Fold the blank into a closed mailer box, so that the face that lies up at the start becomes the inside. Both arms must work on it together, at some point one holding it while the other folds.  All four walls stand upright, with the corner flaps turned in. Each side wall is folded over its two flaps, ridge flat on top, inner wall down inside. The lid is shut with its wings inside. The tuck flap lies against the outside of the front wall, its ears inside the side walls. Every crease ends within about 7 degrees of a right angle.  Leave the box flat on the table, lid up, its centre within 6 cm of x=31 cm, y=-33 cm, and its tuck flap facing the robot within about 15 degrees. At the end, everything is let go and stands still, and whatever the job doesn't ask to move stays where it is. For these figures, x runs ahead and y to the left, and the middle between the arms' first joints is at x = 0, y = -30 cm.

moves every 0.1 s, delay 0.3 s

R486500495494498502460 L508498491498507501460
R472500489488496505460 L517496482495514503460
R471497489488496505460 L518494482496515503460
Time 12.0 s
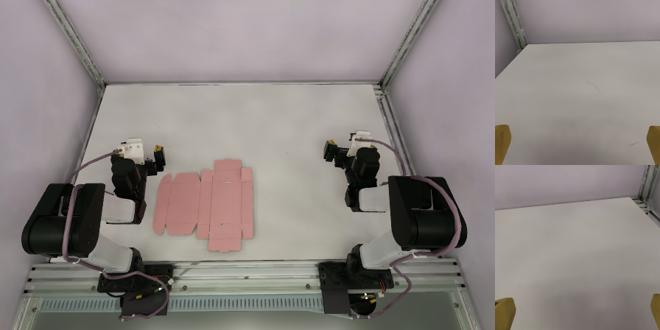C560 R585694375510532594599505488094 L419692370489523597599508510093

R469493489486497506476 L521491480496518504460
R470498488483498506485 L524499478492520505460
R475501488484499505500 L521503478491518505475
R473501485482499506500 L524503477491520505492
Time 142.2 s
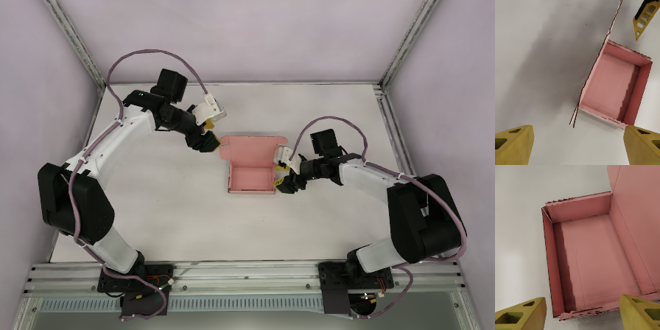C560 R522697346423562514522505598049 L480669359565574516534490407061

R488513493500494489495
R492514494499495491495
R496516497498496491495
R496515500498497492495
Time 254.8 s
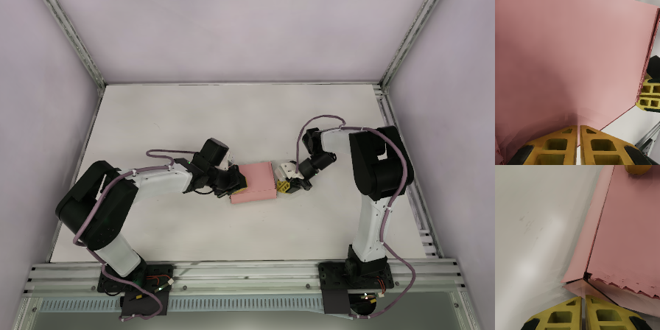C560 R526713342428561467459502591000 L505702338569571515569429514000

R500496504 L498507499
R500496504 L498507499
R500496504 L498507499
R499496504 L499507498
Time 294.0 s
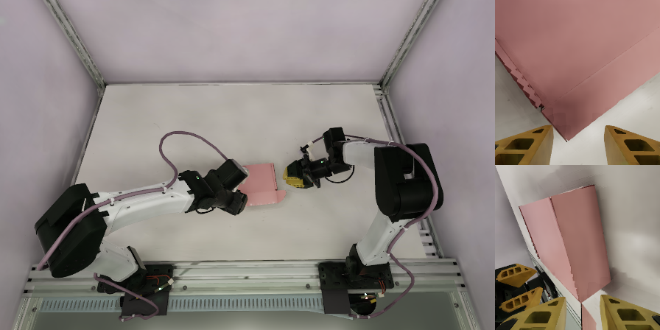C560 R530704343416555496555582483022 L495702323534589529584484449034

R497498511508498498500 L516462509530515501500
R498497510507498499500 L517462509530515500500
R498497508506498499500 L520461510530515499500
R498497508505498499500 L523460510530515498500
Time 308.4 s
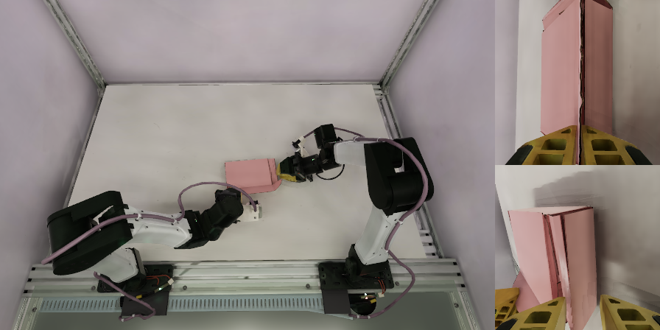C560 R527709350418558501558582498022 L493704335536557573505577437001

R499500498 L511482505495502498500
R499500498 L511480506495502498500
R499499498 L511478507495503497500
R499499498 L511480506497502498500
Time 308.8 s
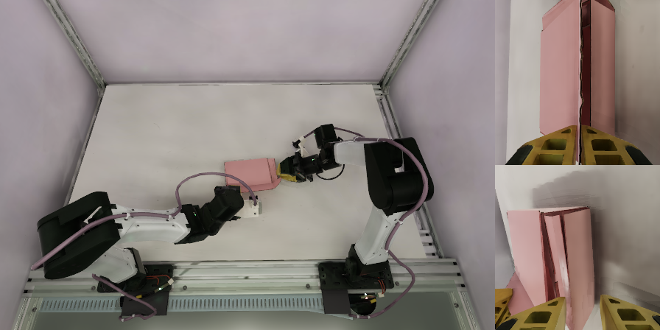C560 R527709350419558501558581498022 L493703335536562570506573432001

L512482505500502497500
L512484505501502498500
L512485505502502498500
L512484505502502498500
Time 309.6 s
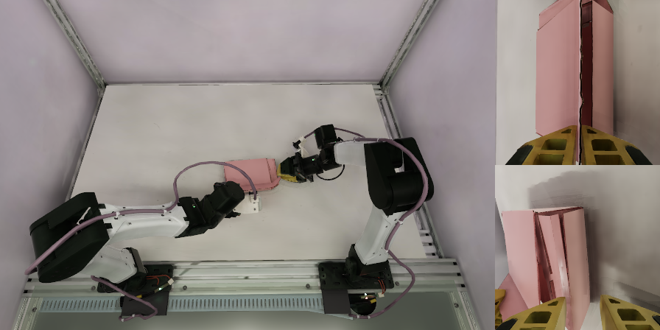C560 R527709350419559501559581497022 L492701335535568564505567426001

R499499499 L511487505504502495500
R498498499 L511487504503502495500
R498498499 L511488504503501494500
R498498499 L510489503503501494500
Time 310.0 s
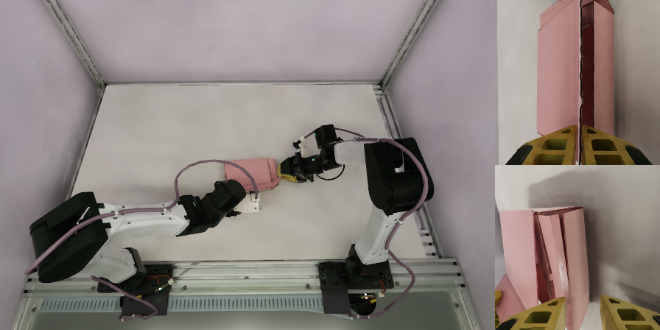C560 R527710350419559502559581497022 L493701336535568564504568427001

R498499499 L500500500500500500500
R498499499
R498498499
R498498499
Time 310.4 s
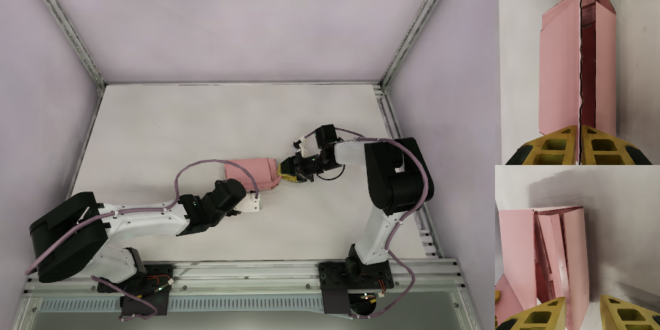C560 R527710350419559502559581497022 L493700336535568565503568427001

R500495499
R502491499
R504487499
R506483499
R506480500
R506476501 L498503499
R503475504503498501500 L497504498
R501476506504498502500 L496505498
R498476508506498499500 L495506497
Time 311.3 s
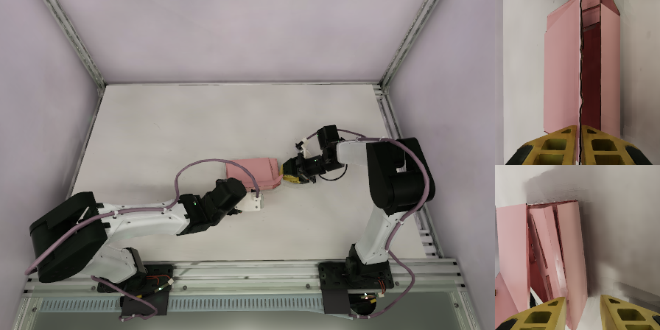C560 R530710348420560499560580493022 L494699337536566566504569428001

R495476510507498495500 L495507497498500503500
R494476512507497492500 L495507497498500503500
R492475512508497491500 L495507497498500503500
R492476512507497491500 L495507497498500503500
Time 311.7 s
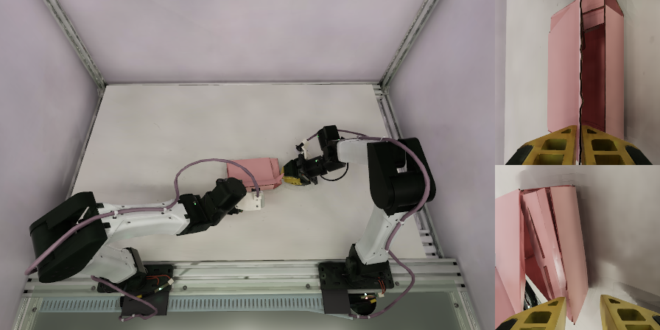C560 R530709347421562497562578492022 L494698337537566566505569428001

R493477512507498490500 L495507497498500503500
R495479512506499493500 L495507497498500503500
R496479511506500496500 L495506497499500503500
R498480511506501499500 L496506497
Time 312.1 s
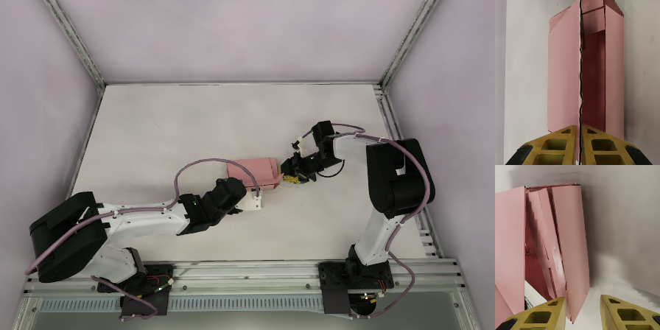C560 R529708347429570494571571496022 L494699337537566566505569428001

R497480511506501500500 L496505498
R497479511506501501500 L497505497
R496479511506501501500 L497505498
R496480511506500502500 L498504498
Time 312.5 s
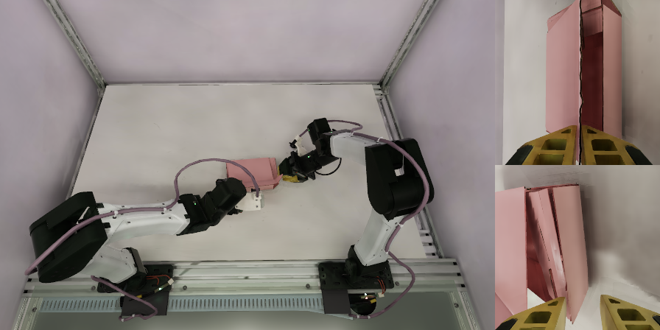C560 R529708347432573494574568497022 L494699337536566565505569428001

R496483509505500503500 L498503498
R497491505502500502500 L498503499
R498497500 L498503499
R499499500 L499502499
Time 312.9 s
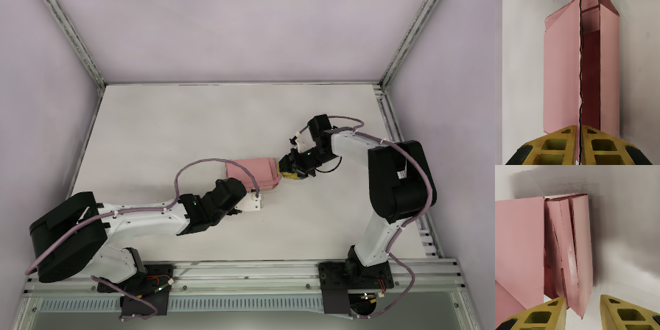C560 R529705349433574497574567499022 L494699336536567565504569427001

hold
hold
hold
hold
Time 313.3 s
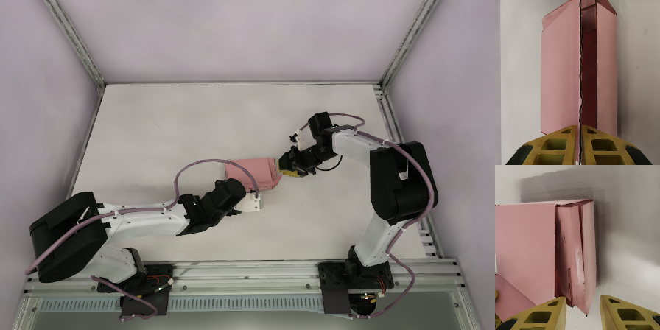C560 R528703350433574498574567499022 L493700336535567565504568427001

hold
R498506498500499504508
R498511496500498507508
R495515496499498509505
R493519494499498510500
R492522495499499510500 L499500501
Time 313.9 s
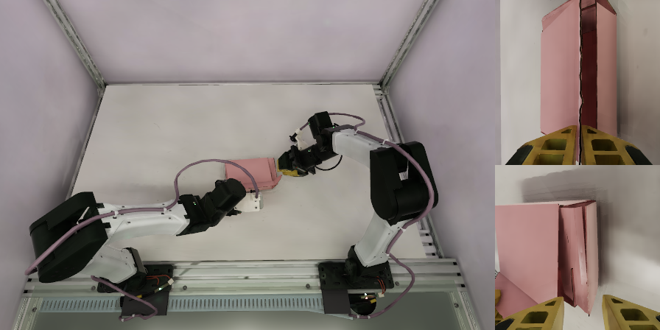C560 R528703350431573498573569499027 L493700336535567565504568427001

R492522496500499509500 L499501501501500499500
R493519498500500507500 L499501500501500498500
R493517499500500505500 L500500500501500497500
R495516499 L502496502502500495500
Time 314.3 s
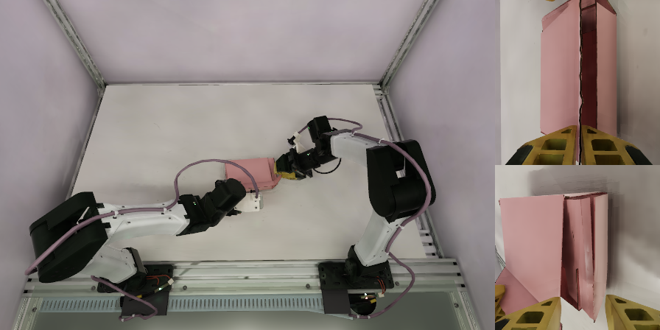C560 R525705348425566496566575500029 L493700336535568565503568427001

R497517498 L504494503503501494500
R498518496 L504494503503501493500
R499519494 L505492503503501493500
R500519494 L506491503502501493500
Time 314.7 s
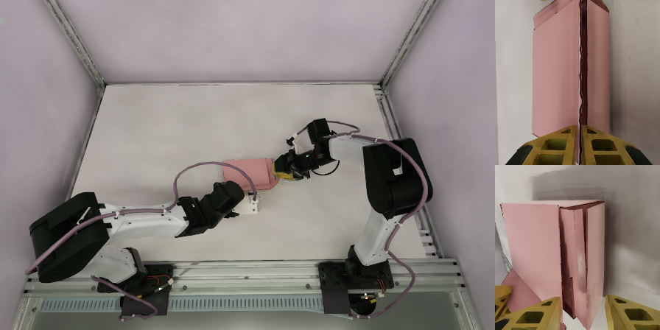C560 R524706350423563497563577501029 L491703335535568564503568427001

R500519493 L507489504502501494500
R501519494 L507489504502501494500
R501518494 L507489504502501494500
R501517494 L507489504502501494500
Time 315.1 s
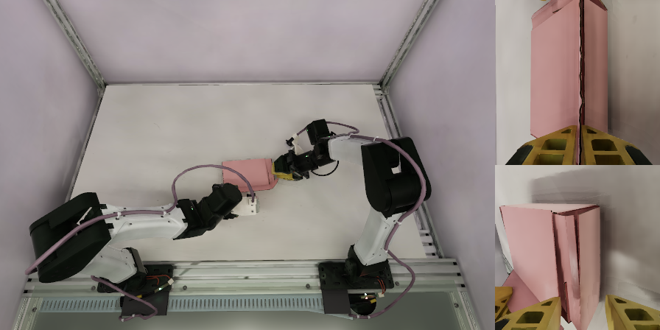C560 R524707350422563497563578501029 L491704335536567565504568427001

R501516494 L506490503501501495500
R501515494 L504493502501501496500
R501515493 L503496501
R501512494 L502498500
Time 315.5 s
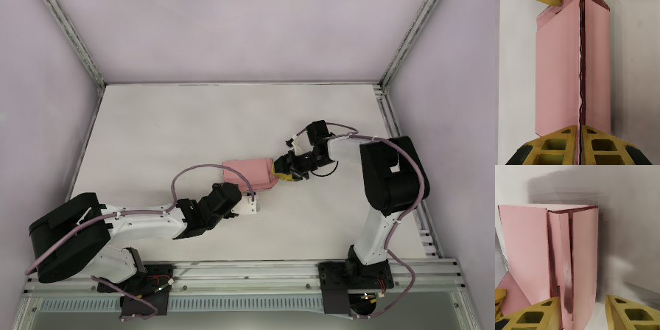C560 R523708350422563497563578500029 L492702336537565566506569428001

R502509497 L502498500
R503508498 L502498501
R503507498499500497500 L502498501
R504506497499500497500 L502498501
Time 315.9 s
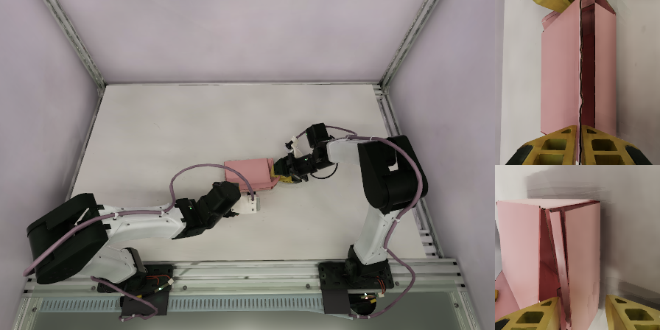C560 R523710349421561497561579501029 L492701336539565566505570429001

R504506498499501497500 L502498501
R504506498499501497500 L502498501
R503505498499500497500 L501498501
R503505498499500497500 L501498501
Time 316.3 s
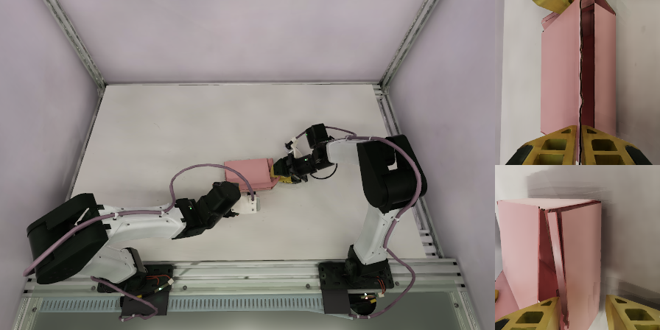C560 R523711349420560496560580501030 L492701336539565566505570429001

R503504499499500497500 L501498501
R503504498499500497500 L501498501
R502504498499500497500 L501498501
R502504498499500497500 L501498501
R503504499499501497500 L501498501
R503503499 L501498501
R503503499 L501498500
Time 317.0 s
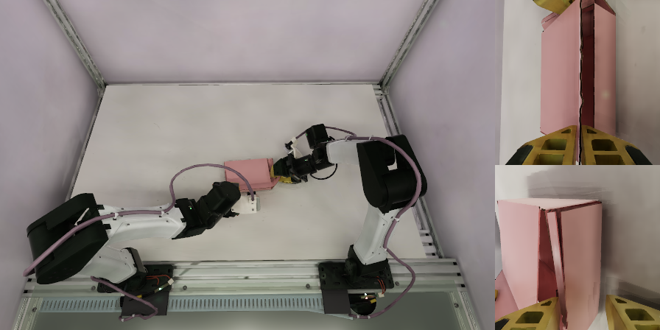C560 R523711349420560497560580501030 L492701336539565566506569428001

R503503499 L501498501
R503503499 L501498501
R503503499 L501498501
R503503499 L501498500
R503503499 L501498500
R502503499 L501494502497499499500
R502503498 L501491503493499498500
R503503499 L501485505489499498500
R503503499 L500481507487499498500
R503503499 L500478508487499498500
R502503499 L500478509487499497500
R502503499 L500478511488499497500
R503503499 L500478512488499497500
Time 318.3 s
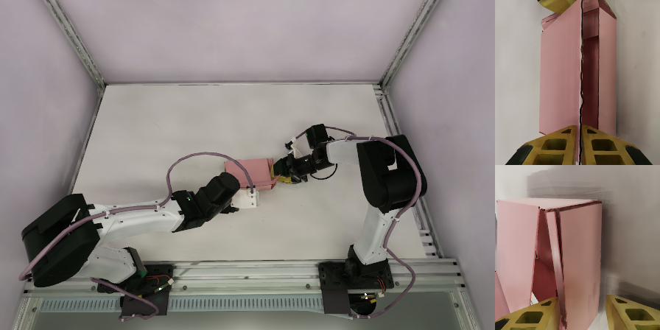C560 R523711349420560497560580501030 L492698336540571557507560421001

R503503499 L499478514488499497500
R503503499 L499479515488499498500
R503503498 L499484514488499498500
R503504498498501497500 L499492511486500499500
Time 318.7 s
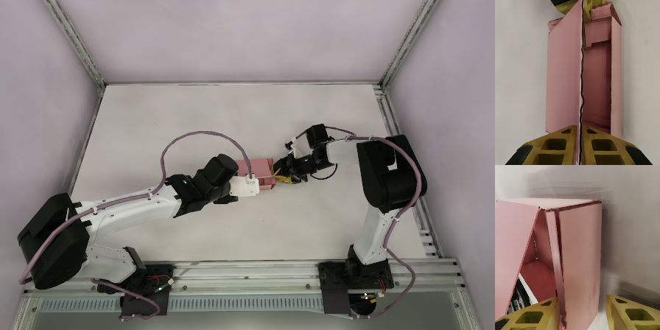C560 R523711349420560497560580502030 L492691339542576549508551414001

R503505497498501497500 L501501503487501500500
R503505497498501497500 L502505498490501500500
R503505497498501497500 L502507495492501501500
R504505497498501497500 L502507495493501501500
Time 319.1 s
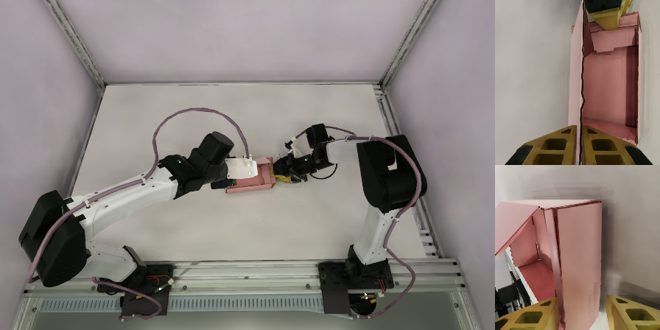C560 R522710349420560497560580502030 L491684345543578545511545411001

R504505497498501497500 L502507495493501501500
R503505497498501497500 L502507495493501501500
R503505496498501497500 L502507496494500501500
R503504496498501497500 L501506496496500501500
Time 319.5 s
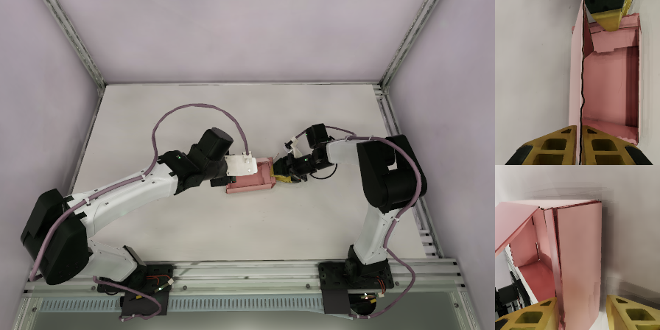C560 R522710349420560497560580502030 L491685345543579544511543411001

R503504496498501497500 L501505498
R503504496497501498500 L500504499
R503503496497501498500 L499502500
R502503496497501498500 L499502500
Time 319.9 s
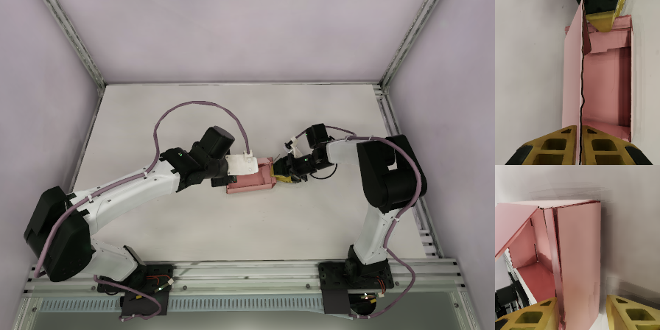C560 R523711349420560497560580502030 L492685343544581540512539409001

R502503496497500498500 L499502500
R502503496497500498500 L499502500
R502503496497501498500 L499502500
R502503496497501498500 L499502501
R503503496497501498500 L499502501
R502503496497501498500 L498501501
R502502496497500498500 L498501501
R502502496497500499500 L498501501
R502502496497501499500
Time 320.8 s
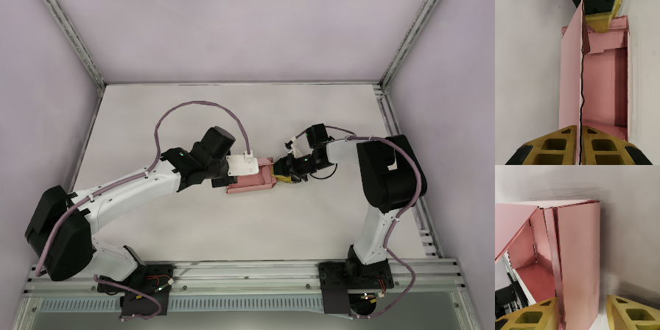C560 R523711349421561498561579502030 L492686343544581539511538408001

R502502496
R501502496
R502502496
R501502496 L498497505497500500500
R501502496 L497493509495500500500
R501502496 L497490513491501499500
R502502496 L495491514488501499500
R501502496 L495494512485502499500
R501501496 L495496509483503498500
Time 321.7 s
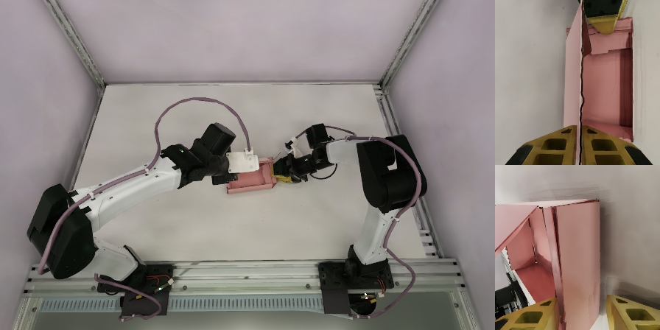C560 R523711349421561498561579502030 L493684346543581539512538408001

R500501496 L495499507479503497500
R500501496 L495500505476504497500
R500501496 L496502497479505497500
R500500497 L497502492479506497500
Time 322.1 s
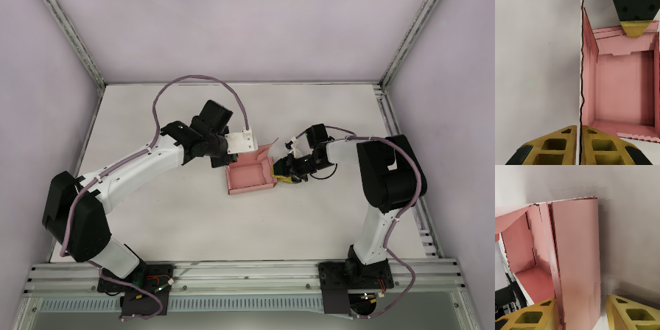C560 R523711349421562498562579502030 L491679355544584533516528405001

R500500497 L498502487480507497500
R500500497 L498501490480507497500
R500500498 L498502487484507497500
R499500498 L499501485485507497500
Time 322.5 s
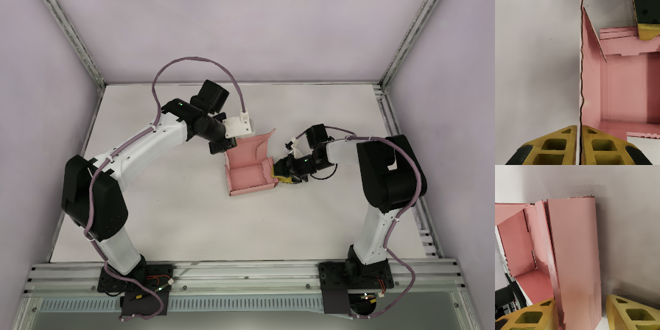C560 R523712349422562497562578501030 L491678360545586523519516403001

R499500498 L499500484486507497500
R499500498 L499500488485507497500
R499499498 L497501488486507497500
R499500498 L496503486486507498500
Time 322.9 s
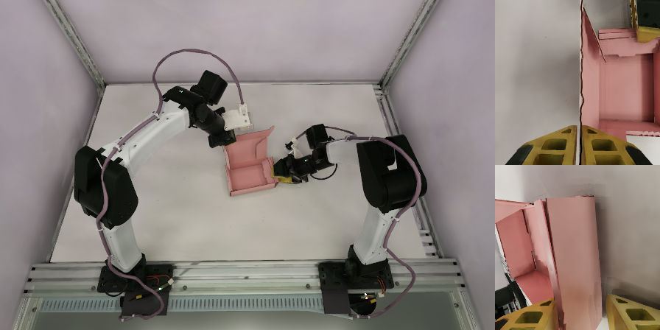C560 R523712349422562497562578501030 L491678363547587514519505402001

R499500498 L496504483486508499500
R500500498 L497503481488508499500
L498503480490508499500
R500499498 L497502478491507499500
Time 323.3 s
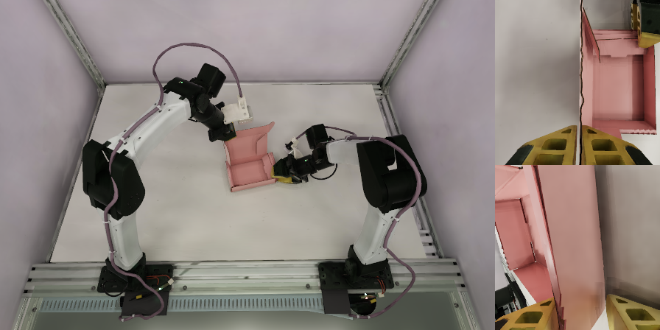C560 R523712349422562497562578501030 L491677365548587509520499402001

R499499498 L497502480491507499500
R499500498 L497502480491507499500
R499500498 L497501480492507499500
R499500498 L498502483493506499500
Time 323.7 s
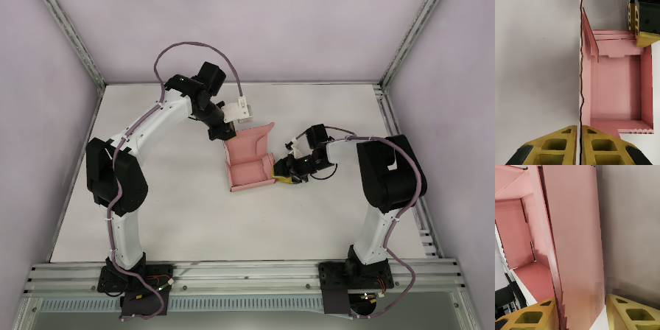C560 R523712349422562497562578501030 L491678365548587507519497402001

R499499498 L498502486494504499500
L498501489496503500500
L497501492497502500500
L497501495
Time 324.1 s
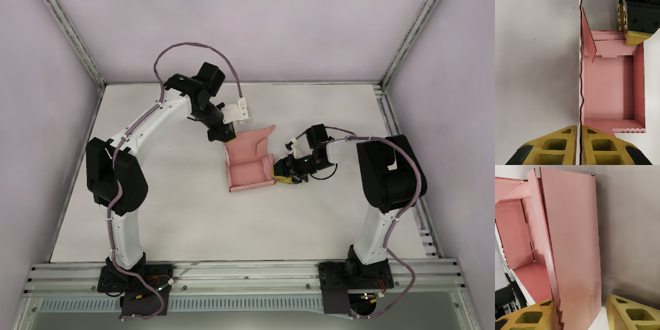C560 R523712349422562497562578501030 L491677362550586502516493401001

L496501497
L496501499
L496501500
L496501500
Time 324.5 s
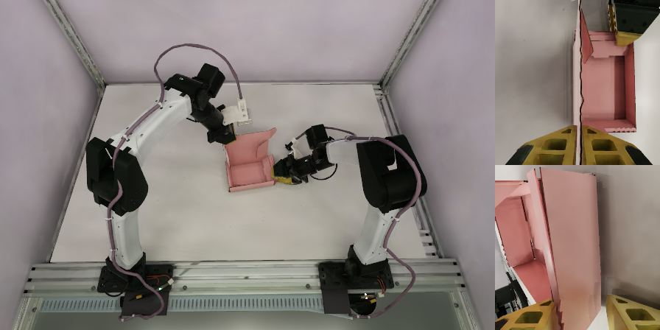C560 R523712348422562496562578500030 L491677361551586498513490401001

L496501500
L497501504
L498501508
L498501512
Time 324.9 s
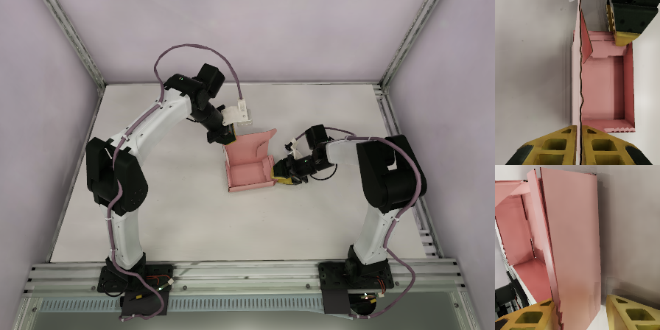C560 R523712348422562496562578500030 L491677360551586498513490401001

L499502515
L499503515
L498503514
R502493502 L499503511
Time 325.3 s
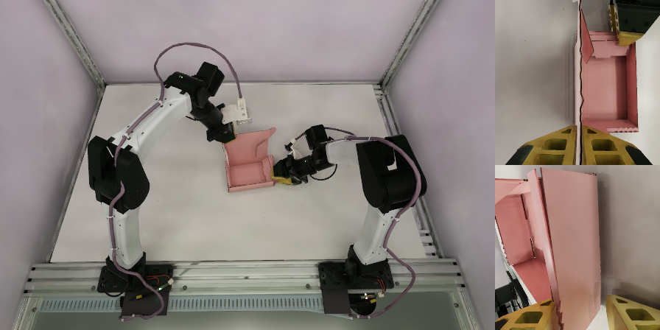C560 R523712348422562496562579500030 L490677363551586498512490401001

R503486503 L499502507
R507478503501500500514 L500502504
R510470504501500500514 L500502503
R511466502502500500509 L501502504
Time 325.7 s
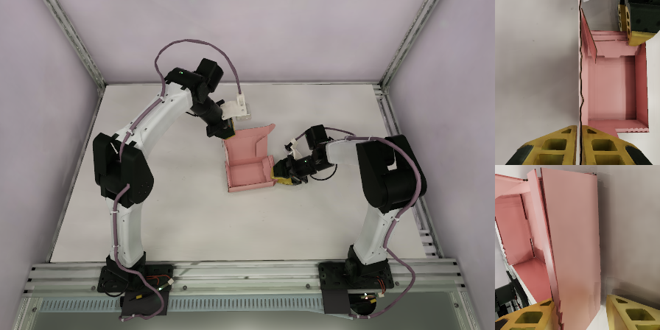C560 R523712348422562495562578500030 L490678366551586498512490401001

R508464501504500502500 L505501503
R501463503511500499500 L508501502501500501500
R496462505517501496500 L510501501501502501500
R493463506522502493500 L509501500501504501500
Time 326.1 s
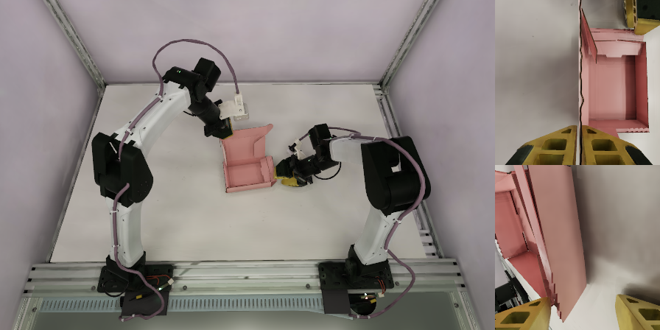C560 R527710345425566493566575494044 L488678366551586497512489401001

R491467505522503491500 L510501498501505501500
R489469509523504491500 L511501495501506500500
R489471514524505491500 L513501493501507500500
R486471519526505491500 L513502492500508500500
